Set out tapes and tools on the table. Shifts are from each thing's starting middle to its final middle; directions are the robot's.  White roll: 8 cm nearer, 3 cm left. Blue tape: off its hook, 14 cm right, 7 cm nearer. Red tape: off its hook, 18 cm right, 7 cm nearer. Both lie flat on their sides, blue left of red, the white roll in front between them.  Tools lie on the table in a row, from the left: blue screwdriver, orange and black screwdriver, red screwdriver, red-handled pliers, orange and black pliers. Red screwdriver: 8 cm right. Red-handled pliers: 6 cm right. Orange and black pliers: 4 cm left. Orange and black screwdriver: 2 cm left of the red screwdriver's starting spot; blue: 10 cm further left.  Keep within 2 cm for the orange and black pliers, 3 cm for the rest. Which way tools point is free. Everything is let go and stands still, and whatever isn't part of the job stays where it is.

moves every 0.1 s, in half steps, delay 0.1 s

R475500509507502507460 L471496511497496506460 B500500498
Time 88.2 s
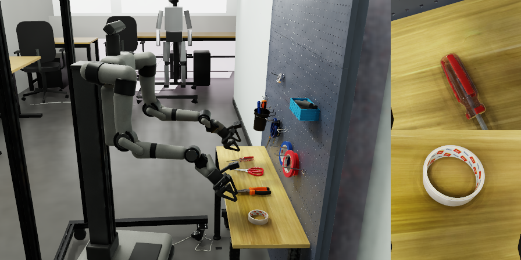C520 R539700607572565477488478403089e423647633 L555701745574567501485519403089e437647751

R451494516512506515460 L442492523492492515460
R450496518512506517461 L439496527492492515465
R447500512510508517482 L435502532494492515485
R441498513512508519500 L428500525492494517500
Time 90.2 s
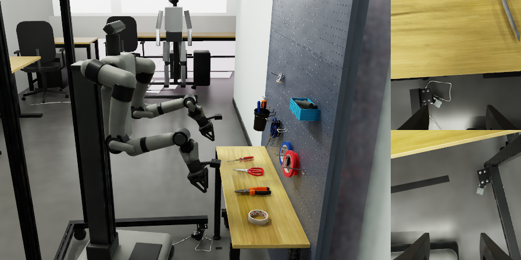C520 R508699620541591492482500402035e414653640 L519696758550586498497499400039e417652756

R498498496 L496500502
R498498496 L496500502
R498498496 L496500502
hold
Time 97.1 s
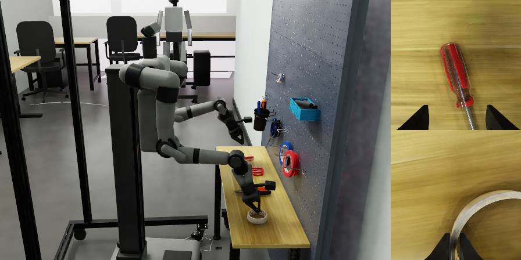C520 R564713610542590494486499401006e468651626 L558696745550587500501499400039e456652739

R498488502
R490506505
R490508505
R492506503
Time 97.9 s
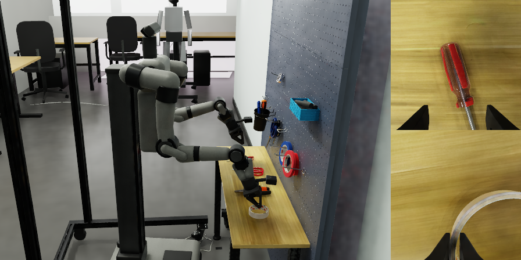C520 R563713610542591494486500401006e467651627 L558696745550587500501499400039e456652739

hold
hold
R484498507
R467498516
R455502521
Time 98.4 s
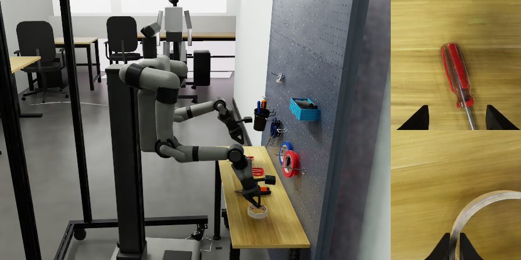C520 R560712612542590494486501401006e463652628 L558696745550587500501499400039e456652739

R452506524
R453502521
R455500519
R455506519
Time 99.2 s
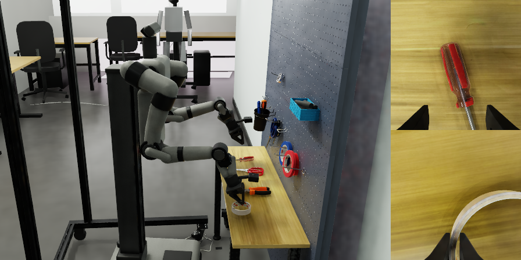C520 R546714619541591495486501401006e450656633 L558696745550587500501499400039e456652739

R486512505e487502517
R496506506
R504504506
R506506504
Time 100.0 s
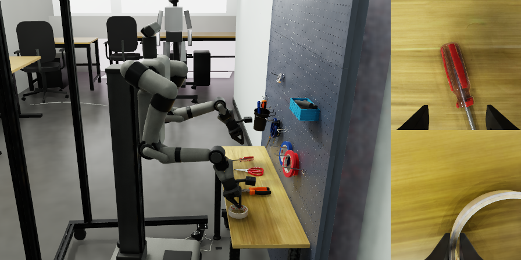C520 R544718619541591494486499401009e448656634 L558696745550587500501499400039e456652739

R502504504500500500516
R502504504
hold
hold
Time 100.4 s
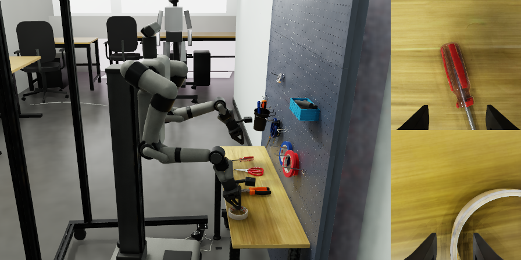C520 R544719619541591494485500401025e448656635 L558696745550587500501499400039e456652739

hold
hold
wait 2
R495460516499498492500
R492422533499494484500
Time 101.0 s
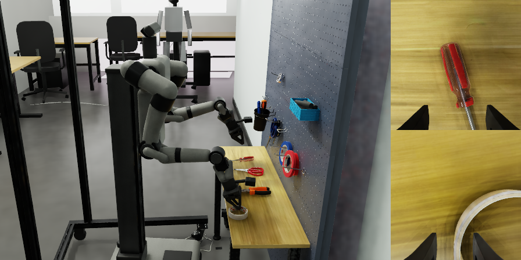C520 R545713622545589495487501401025e447656635 L558696745550587500501499400039e456652739

R505432548497490490540
R512474551498490504540
R522486559499488508526
R525480534498494502506
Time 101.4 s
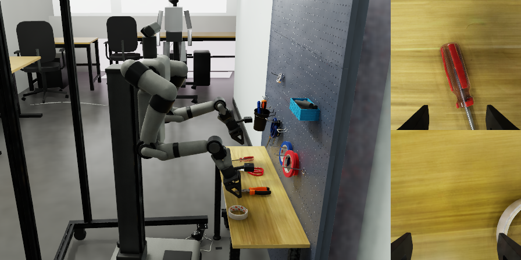C520 R546708633545589498494501400064e447656637 L558696745550587500501499400039e456652739

R527478536498494500500
R523484546498490504500
R531480562498488504500
R527480538498492502500e534494524
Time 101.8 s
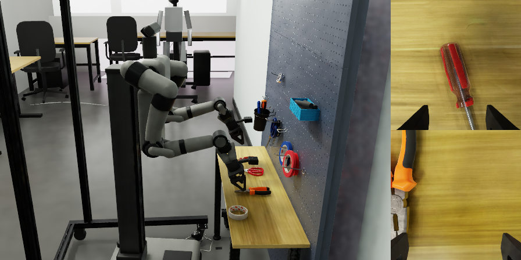C520 R552703644545589501502500400065e453655639 L558696745550587500501499400039e456652739

R520484529498494502500e528494522
R514488533500494504500
R516488531500494504500
R516488523
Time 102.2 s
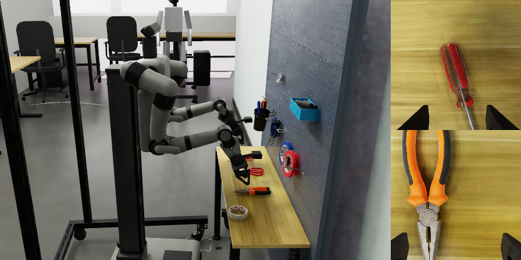C520 R555702650543590503506501400065e458654642 L558696745550587500501499400039e456652739

R511490515498498502500
R507494514500496502500
R507494508
R507494510498498502500
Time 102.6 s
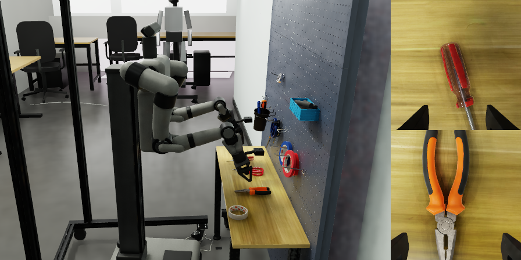C520 R557700653543590504507501400065e461653643 L558696745550587500501499400039e456652739

R505496512
R507494508498498500500
R504494504
R502496500
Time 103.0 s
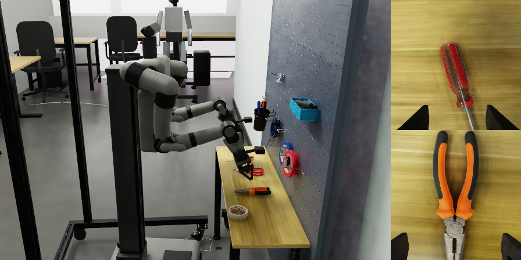C520 R558700656542591505509501400065e462653644 L558696745550587500501499400039e456652739

R502498496
R502498494
R502498494
R500498496
hold
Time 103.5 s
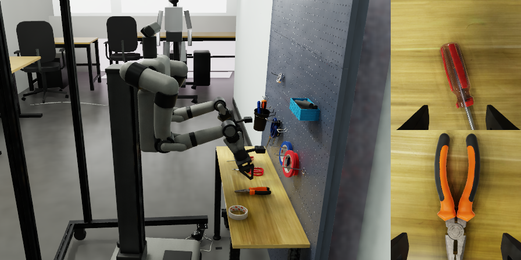C520 R558699656542591504509501400065e463653644 L558696745550587500501499400039e456652739

hold
hold
R504530500
R504530500e504500496 Le502500498
R506548502
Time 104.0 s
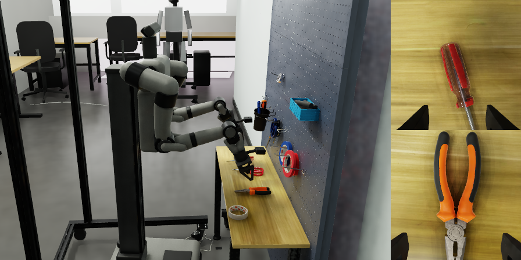C520 R559704656541591504509500400065e463653644 L558696745550587500501499400039e456652739

R514556501502504498500
R506546500e506498502 Le502500500
R500518506
R514524505
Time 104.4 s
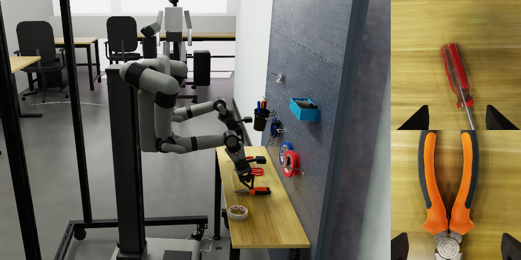C520 R560712655541591503507500400065e465652644 L558696745550587500501499400039e456652739

R522542502
R520546505
R521532507e521492518
R519516507e513494519
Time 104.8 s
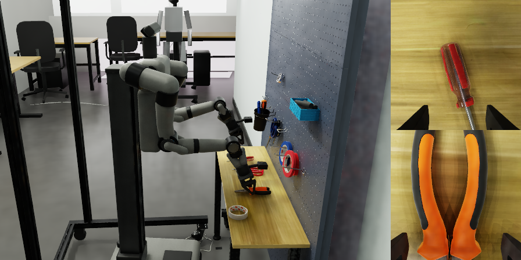C520 R563720655541591501507498400065e467651645 L558696745550587500501499400039e456652739

R511504509504500498460
R503502508504498500460
R502500506504498500460
R502500504502498500460
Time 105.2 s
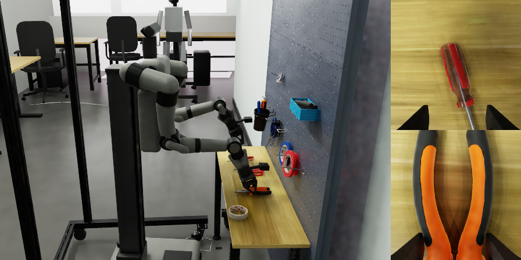C520 R564720656541591503507499400043e468651647 L558696745550587500501499400039e456652739

R502500504502500500460
R504500504502500498460
R500476502
R500450502
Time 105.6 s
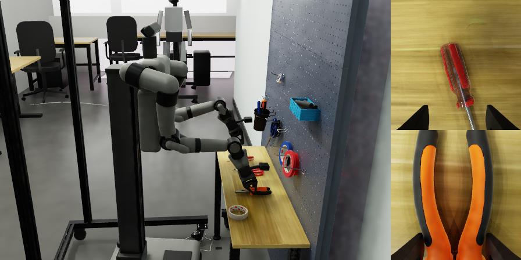C520 R564718655541591503507499400043e468651647 L558696745550587500501499400039e456652739

R504458502
R502486502
R496502502
R496502502
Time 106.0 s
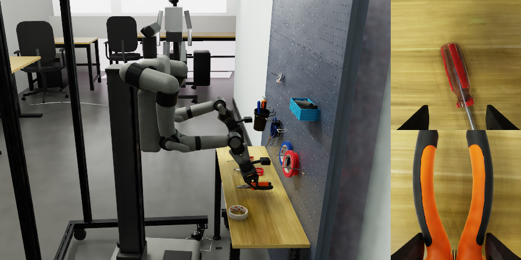C520 R565713655543590503507499400043e468651646 L558696745550587500501499400039e456652739

R496502500
R496502500
hold
R499500518500496502490
R500500532500490502490
R501504540500488500490
R510498533500490498490
R509498519500494498490
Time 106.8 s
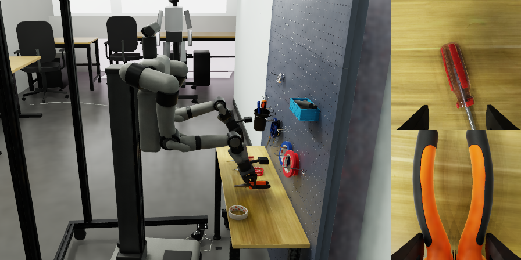C520 R563716662540592505514500401043e469651647 L558696745550587500501499400039e456652739

R511500517502494498490
R513504515502494496490
R511508515
R509508509e505496514
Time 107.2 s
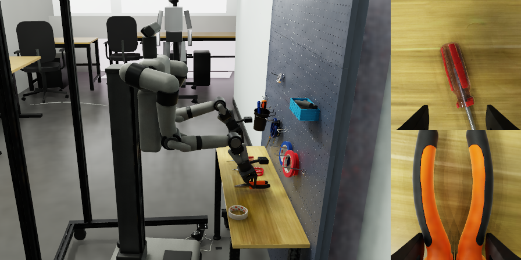C520 R564718665540591507517500401043e470650647 L558696745550587500501499400039e456652739

R510506505
R509508507
R502516504
R502510502500498500518
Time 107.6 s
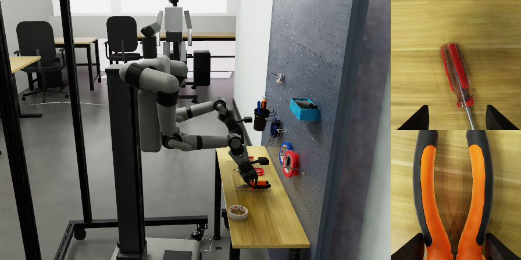C520 R564720666540591508518500402043e470650648 L558696745550587500501499400039e456652739

R504502502500498498518
R504500500500500498516
R504500498
hold
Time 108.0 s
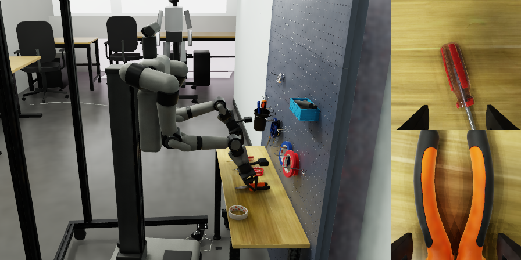C520 R564720666541591508518500402059e470650648 L558696745550587500501499400039e456652739

hold
Re504500494 Le502500498
Re505500488 Le502500498
R495460488501500486500
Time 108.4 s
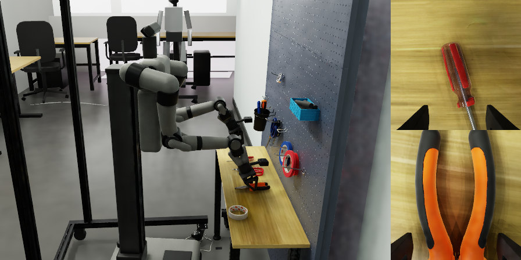C520 R565720667541591508517501402059e469650647 L558696746550587500501499400039e456652739

R493460486501500488500e464516479 Le502500500
R481446487503502484500
R480460473502502476487
R493460458506502466487
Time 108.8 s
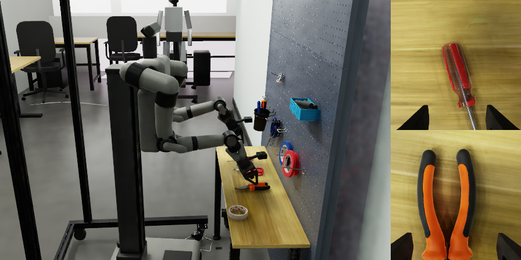C520 R566706662559580509517499401049e460653642 L558696746550587500501499400039e456652739

R495478454506500468493
R495478454506500468500
R503468460507502463500e441508484
R503468460507502463500e445504490
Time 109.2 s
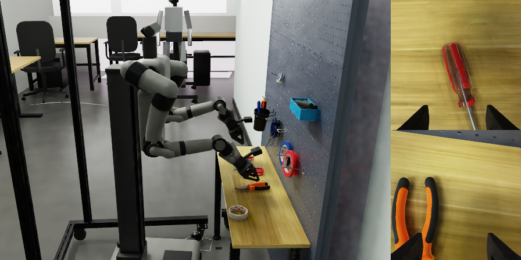C520 R567700653576564511516498401045e449655638 L558696746550587500501499400039e456652739

R499470460508500465500
R501470458508500465500
R503468458507502463500
R503468462507502463500
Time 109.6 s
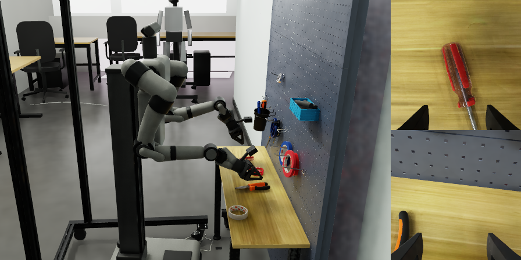C520 R569692644591540511514497401045e441656636 L558696746550587500501499400039e456652739

R503470462508502465500
R501476460508502467500
R503474458510500465500
R505472458510500465500
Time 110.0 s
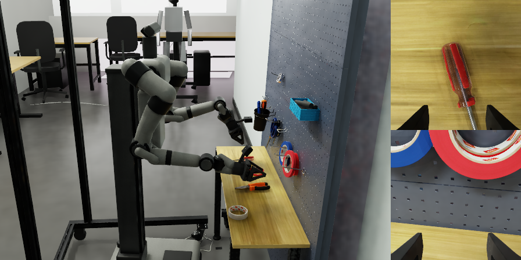C520 R571684635598514512512497401045e439656635 L558696746550587500501499400039e456652739

R507470455508502465500
R513460455507502463500
R517456453509504461500
R515458451509504461500
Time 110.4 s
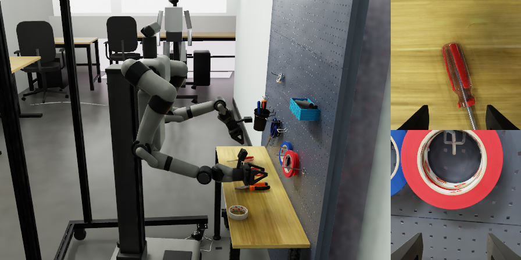C520 R571678625598485511511498401045e443656634 L558696746550587500501499400039e456652739

R510474471506502477500
R507488485504502494500
R506492496
R504494496
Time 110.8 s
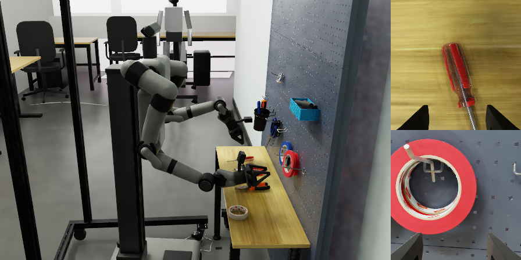C520 R572677622597479510510498401045e447656633 L558696746550587500501499400039e456652739

R504492496
R504494496
R504494498
R502496498
hold
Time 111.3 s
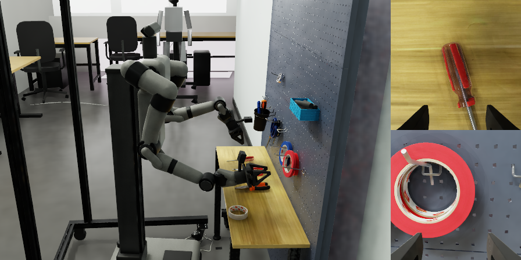C520 R572676622597478510510499400045e448656633 L558696746550587500501499400039e456652739

hold
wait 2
R526498496
R552496492500498500500
R567494489
